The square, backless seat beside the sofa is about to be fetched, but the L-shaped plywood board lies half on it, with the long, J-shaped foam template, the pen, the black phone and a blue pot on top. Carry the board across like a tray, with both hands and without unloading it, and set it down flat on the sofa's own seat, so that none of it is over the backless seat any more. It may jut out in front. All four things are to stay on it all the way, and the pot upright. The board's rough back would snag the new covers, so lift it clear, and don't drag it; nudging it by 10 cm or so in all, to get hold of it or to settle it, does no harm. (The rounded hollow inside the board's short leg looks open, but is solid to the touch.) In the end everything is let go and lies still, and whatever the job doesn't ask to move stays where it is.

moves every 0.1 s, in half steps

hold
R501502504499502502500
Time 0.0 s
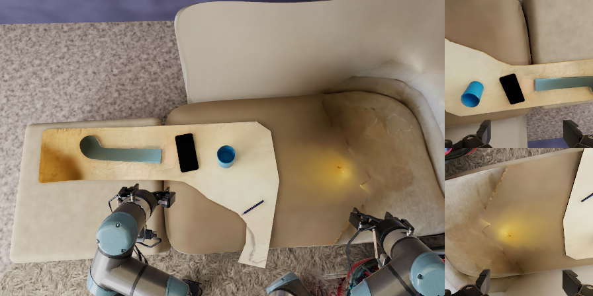C573 R606735274506587548401499514088 L449738292503589546401497511088

R502506510499506506500
R504510517497512511500
R506516525495516514500
R506520534494520518500
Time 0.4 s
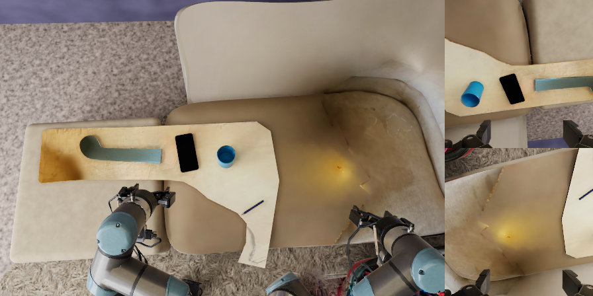C573 R607737275505588547402496518088 L449738292503589546401497511088

R507526539493526520500
R507532548492530525500
R505540554490534527500
R503546563487538530500
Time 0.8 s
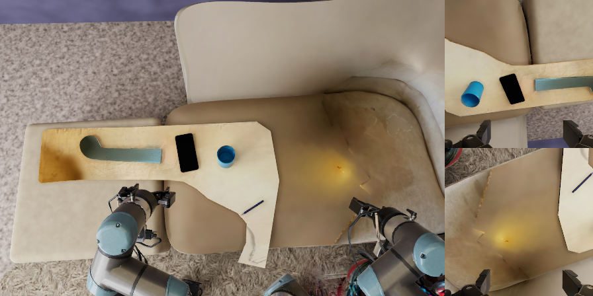C573 R608740281501590543405487530088 L449738292503589546401497511088

R500554570485542530500
R496562577483546531500
R493568582481550531500
R486576588478554530500
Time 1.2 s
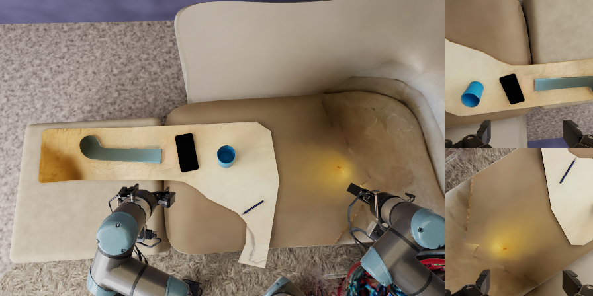C573 R607748289496593537415478548088 L449738292503589546401497511088

R481584593476556530500
R474592595476558528500
R466600599474560527500
R458608599473560525500
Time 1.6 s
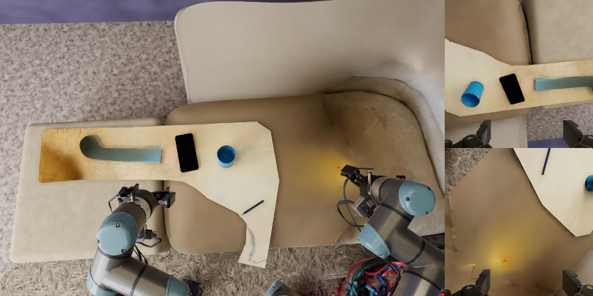C573 R604758301493595529432474569088 L449738292503589546401497511088

R450616599470562522500
R444622598470562520500
R436628594469564516500
R429632591470564513500
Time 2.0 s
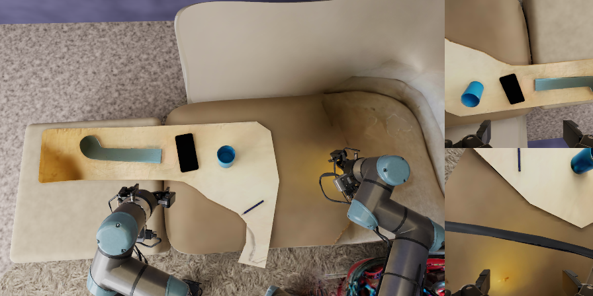C573 R598773312490598519455479587088 L449738292503589546401497511088

R422636587471564509500
R416638580471562507500
R413640573472560505500
R411640567474558502500
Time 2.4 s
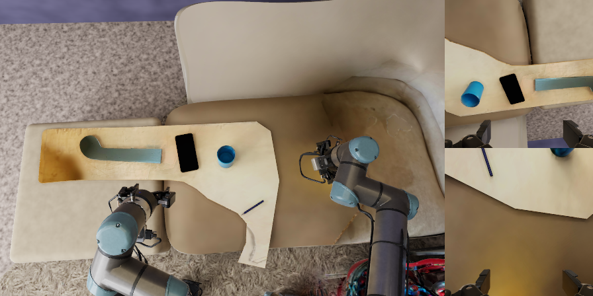C573 R588789322490599509480489597088 L449738292503589546401497511088

R409638559475556500500
R409634551477554497500
R412630544478552495500
R414624537480548493500
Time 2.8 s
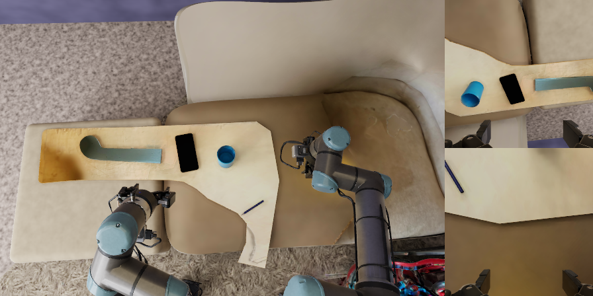C573 R578805328492600501503499600088 L449738292503589546401497511088

R419616530482544492500
R424608525484540492500
R430598519486536493500
R440586515488530493500
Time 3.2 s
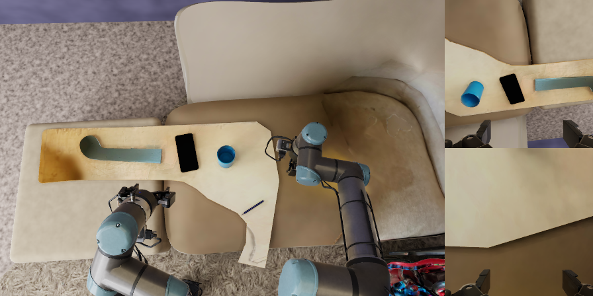C573 R568819332495600495520506598088 L449738292503589546401497511088

R449572510490526494500
R459558508492520494500
R470542505495514495500
R482526502497510497500
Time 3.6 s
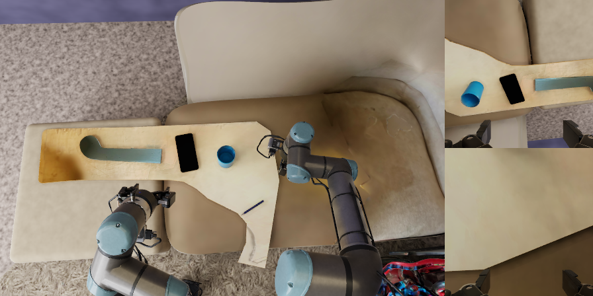C573 R563826332497600492529509595088 L449738292503589546401497511088

R490516502
R494508501
R499504502
hold
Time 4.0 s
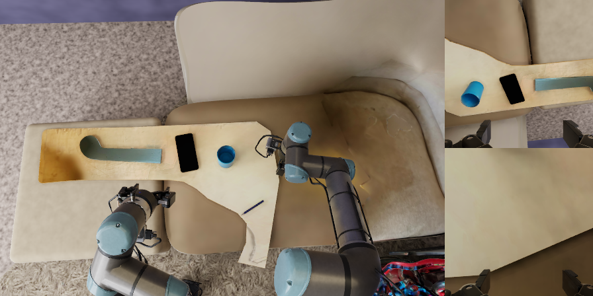C573 R562827332497600492531509595088 L449738292503589546401497511088

hold
L497500505500498500500
L490498519498492499500
L476496539493480498500
L459496568490468494500
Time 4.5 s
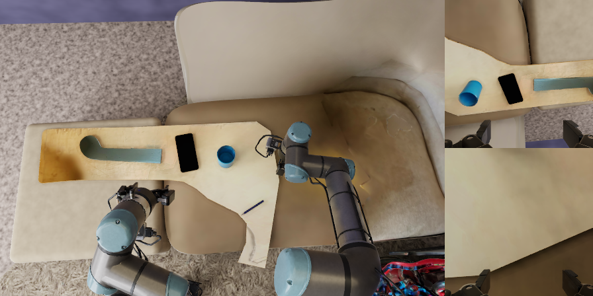C573 R562827333497600492531509595088 L448738294502589546400498509088

L435500596486454491500
L406508624483442490500
L374522650480430486500
L335542670478418485500
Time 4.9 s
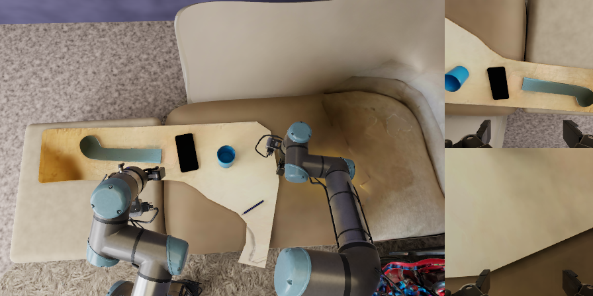C573 R562827333497600492531509595088 L437738308496592539401502485088

L293568682477408483500
L328562640482428486500
L292586637482422484500
L254614630481418482500
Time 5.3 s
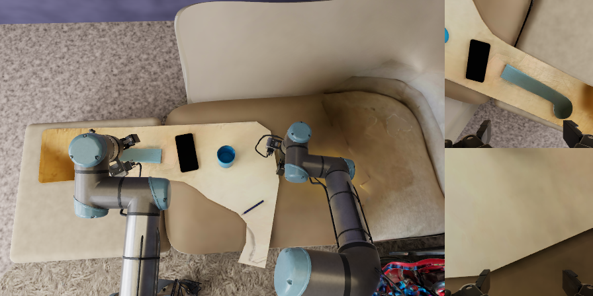C573 R562827333497600492531509595088 L415746327490596528412505453088

L296598599486434485500
L250630591484424483500
L311602560489444488500
L261636552486434485500
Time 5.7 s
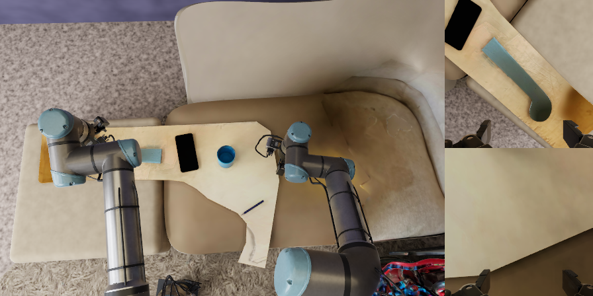C573 R562827333497600492531509595088 L388760339490598518430506429088

L317606534491450490500
L262646521488436486500
L317614509491452490500
L266654493490438486500
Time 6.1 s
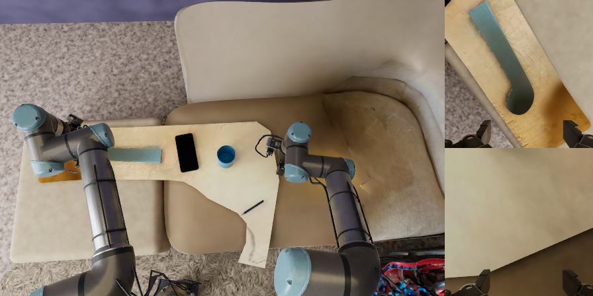C573 R562827333497600492531509595088 L363775342491599512449506414088

L320620488491454490500
L278658465490442486500
L330624469493456489500
L296658447493446487500
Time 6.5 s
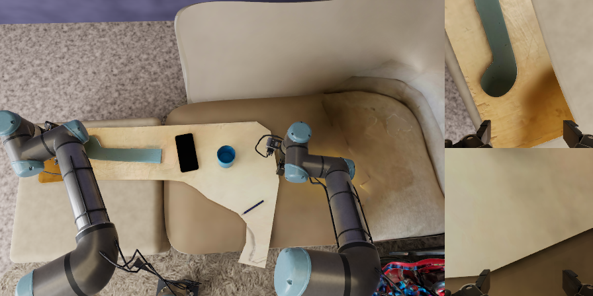C573 R562827333497600492531509595088 L339791339494600506469504405088

L345622455493460489500
L319650433493452487500
L312664414493450487500
L351634427493460489500
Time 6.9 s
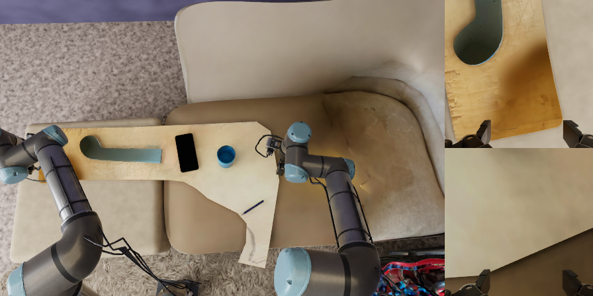C573 R562827333497600492531509595088 L318809332498600503489502401088

L355636418494460491500
L376620423496464491500
L400598434496470493500
L431570453499480494500
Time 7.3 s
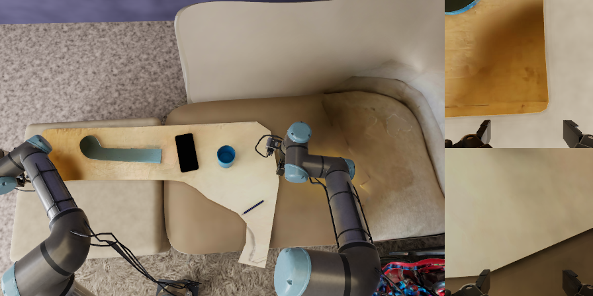C573 R562827333497600492531509595088 L303823323502600500504500400088

L458544471499488496500
L478524485500494498500
L488512493
L493506498
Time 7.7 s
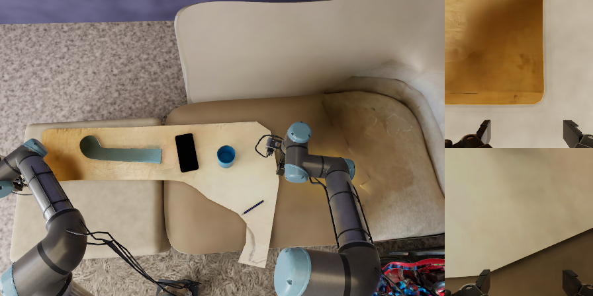C573 R562827333497600492531509595088 L299827320503600500507500400088

L498504499
hold
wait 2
R498506499500500500474 L500508500500500500460
R498510499500500500474 L498514500500500500460
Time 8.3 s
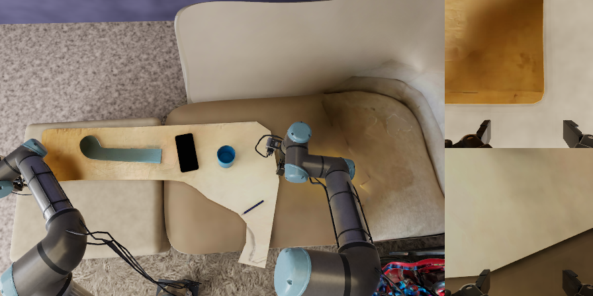C573 R562827333497600492531509595088 L299827320503600500507500400088

R493516496500500500474 L499518502500500500460
R490520494 L499522504
R490524492500500500486 L499524504500498500460
R490522494 L501520504500498500460
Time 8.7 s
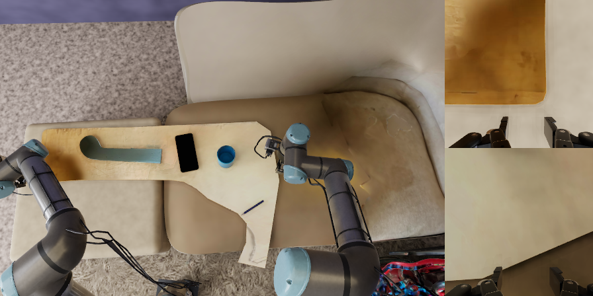C573 R561829332497600492531508595061 L298829321503600500508500400048

R492522494 L501520504500498500460
R492520494 L501518506500500500460
R492520494 L501518506500500500461
R492520494 L501516506500500500474
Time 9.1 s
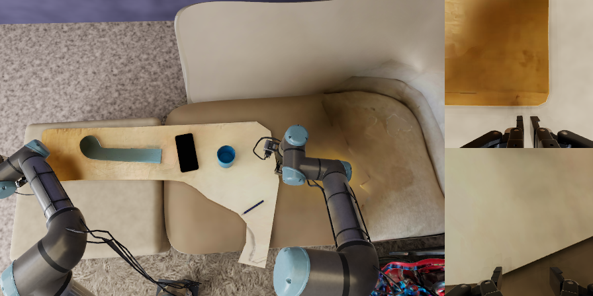C573 R561831332497600492531508595062 L298831321503600500508500400010

R492518494 L501516504500500500488
R493514496 L501512504500500500493
R495514497 L502512501
R498514499 L502512501
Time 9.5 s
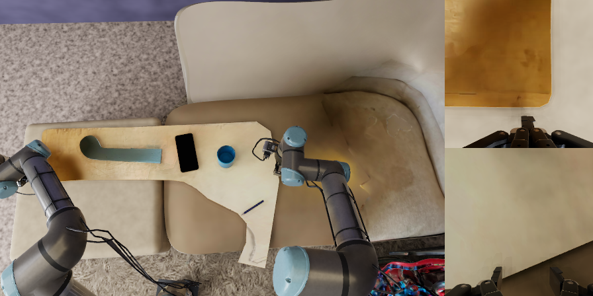C573 R560832331498600492531508595062 L298833321503600500508500400001

R498514499 L502512501
R498514499 L500512502
R498514499 L500510502
R498512499 L500510502
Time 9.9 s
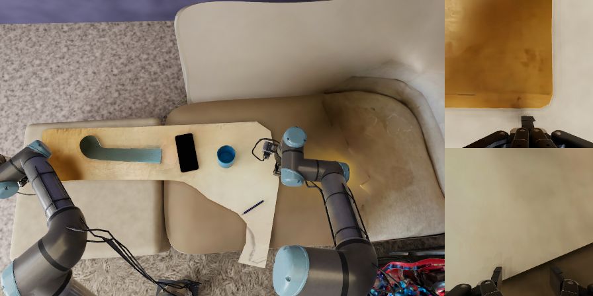C573 R560833331498600492531508595062 L299834322503600500508500400001

R500512498 L500510502
R500512498 L500510500
R500512498 L502510500
R500512498 L502510500
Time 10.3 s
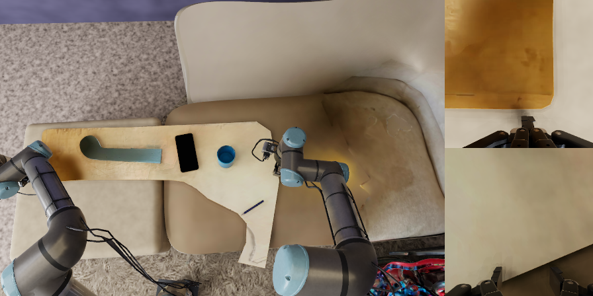C573 R560834331498600492531508595062 L298835322503600500508500400001

R500512498 L502508500
R500512498 L500508500
R500512500 L500508502
R500510500 L500508502
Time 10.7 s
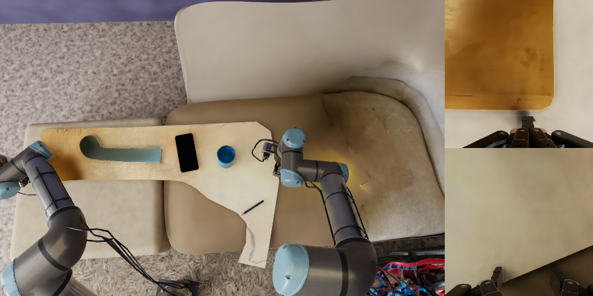C573 R560835331498600492531508595062 L299836322503600500508500400001

R500510500 L500508502
R500508500 L500506502
R500508498 L500506500
R500506498 L502504500
R500506498 L502504500
R500506498 L502504500
R500504500 L502504500
R500504500 L502504500
R500504500 L502504500
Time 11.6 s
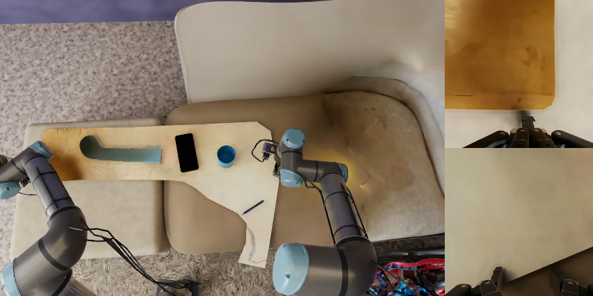C573 R560836331497600492531508595062 L298836322502600501508500400001

L502504500
L502504500
L502504500
L502504500
R498502500 L504502499
R498504500 L504500499
R498504499 L504498499
R496504499 L506498501
R496504499 L508498500
R494504499 L510500500
R494504499 L511500502
R493504498 L511500502
R491504498 L511500502
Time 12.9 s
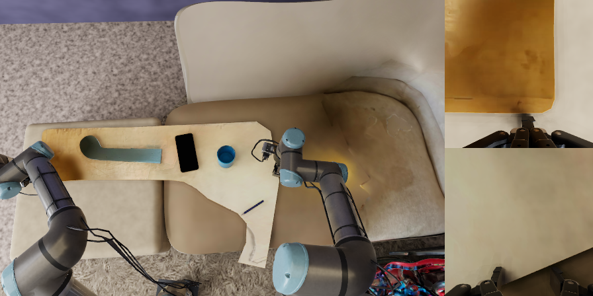C573 R559836331498600492531508595062 L299836322503600500508500400001

R500500500 L500500500
L500500500
R504490499
R504488499
R504490499
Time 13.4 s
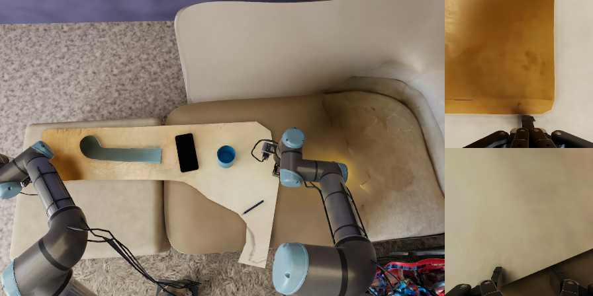C573 R559836331497600492531509595062 L300836322503600500508500400001

R504490501
R503490503
R503492503
R503494503
R502494501
R502494501
R500496502 L502500500
R499496502 L504500499
R498498500
R496498501 L506500501
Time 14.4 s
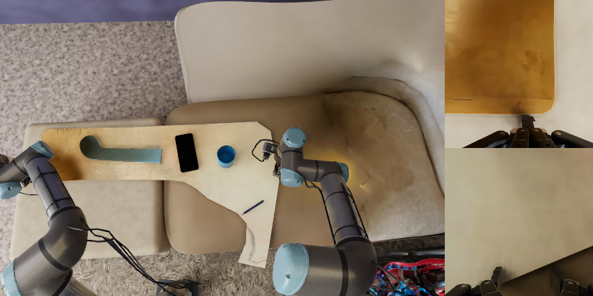C573 R560836331497600492531509595062 L300836322503600500508500400001

R494500501 L506500501
R494500501 L506500501
R494500499 L508500500
R494500499 L509500502
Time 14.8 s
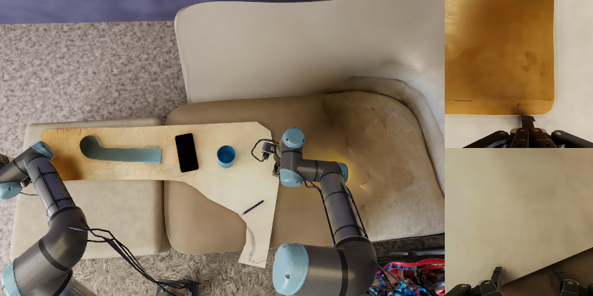C573 R559835331497600492531508595062 L300836322503600500508500400001

R494500499 L509500502
R494500499 L509500502
R496500499 L508500500
L506500501
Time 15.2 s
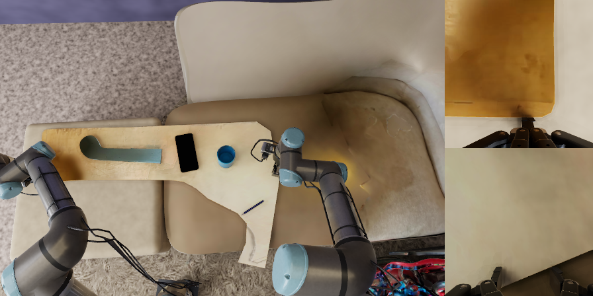C573 R559835331497600492531508595062 L301836322503600500508500400001

L506500501
L504500501
L504500501
L504500501
L504500501
L504500501
L504500501
R504500499 L504500501
R504500501 L504500501
R506500501 L504498501
R506500501 L504498501
R506500501 L504498501
R504502501 L504498501
R504502499 L504498501
R502504500
R502504500
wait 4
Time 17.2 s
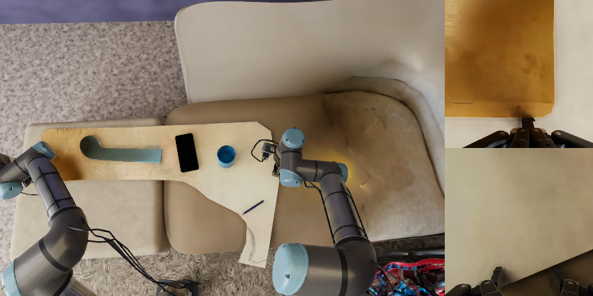C573 R559836331497600492531508595062 L301836322503600500508500400001

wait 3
R498500500
R496500501
R496500499
R494500499
R494500499 L504498501
R494500499 L504498501
R494500499 L504498501
R494500499 L504498501
R494500499 L504498501
R496500499 L504498501
R496500499 L504498501
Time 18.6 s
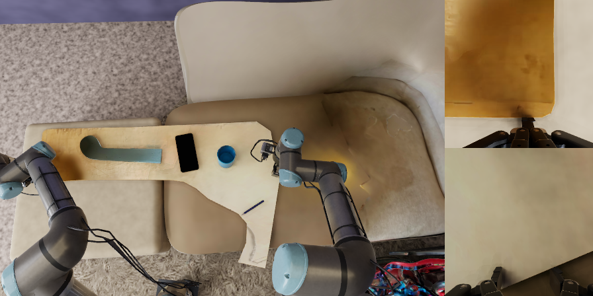C573 R559836331498600492532508595062 L301836322502600500508500400001

R496500499 L504498501
R496500499 L504498501
R496500499 L504498501
R496500499 L504498501
R496500499 L504498501
R494500499 L504498501
R494500499 L507498502
R494498499 L507498502
R492498500 L507498502
R492498500 L507498502
R492498500 L509498502
R492496500 L509498502
R492496500 L509496504
R492492500 L509494504
R492490500 L509492504
R492486500 L509486504
R492482500 L509482504
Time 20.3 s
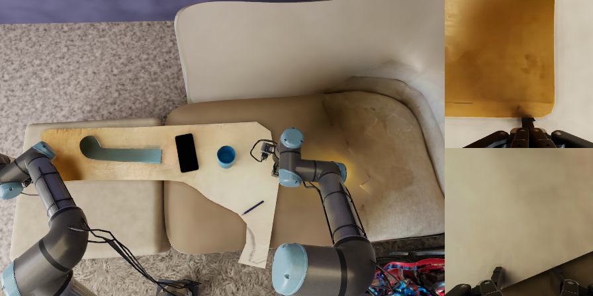C573 R559836330498600491532509594062 L301835321502600500509500400001

R492476502 L509478504
R493470504504500501500 L508474506
R493466504 L508470506
R493464504 L508466506
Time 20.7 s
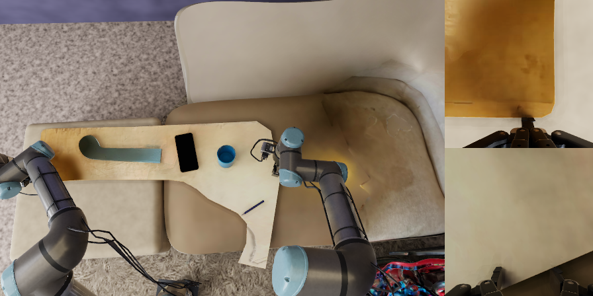C573 R559833331498600492532508594062 L301833321502600500509500400001

R492462502 L508464506
R492462502 L509462504
R492462502 L509464504
R493464504 L509466504
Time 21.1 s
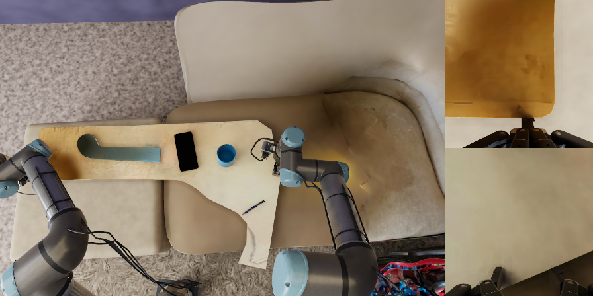C573 R558830330498600493532508594062 L301829321502600500509500400001

R493468504 L509472504
R493472504 L508476506
R492478502 L508480506
R492482502 L508484506
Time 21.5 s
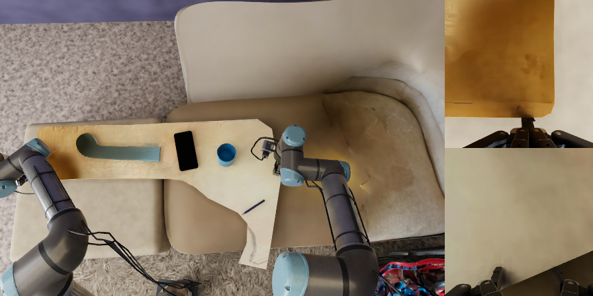C573 R558827330498600493532508594062 L301827321502600500509500400001

R492486502 L508488506
R493488504 L508492506
R493490504 L509494504
R493490504 L509494504
R493492504 L509494504
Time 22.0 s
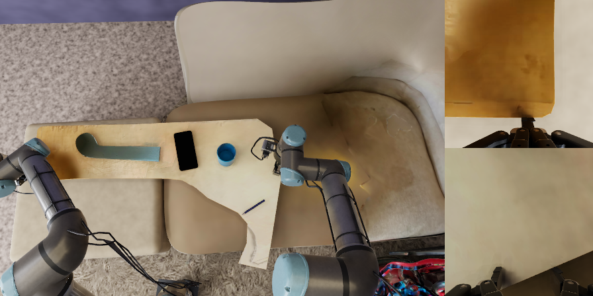C573 R558827330498600493532508594062 L301826321502600500509500400001

R493492504 L509496504
R492492502 L509496504
R492492502 L509496504
R497492503 L512496505
R501492504 L515496504
R509492504 L526498506
R520492505 L534498506
R529492507 L545498508
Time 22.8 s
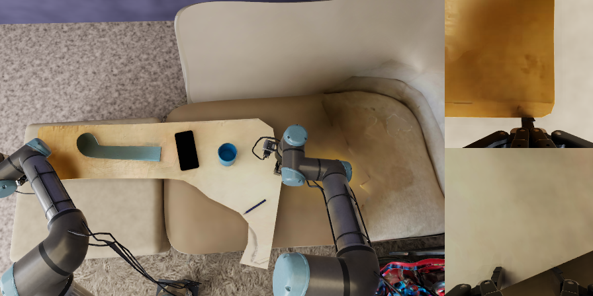C573 R560827331498600493532508594062 L302826321502600500509500400001

R535494508502498501500 L551496506
R537494509 L553496508
R540494511 L557496507
R542494510 L557496507
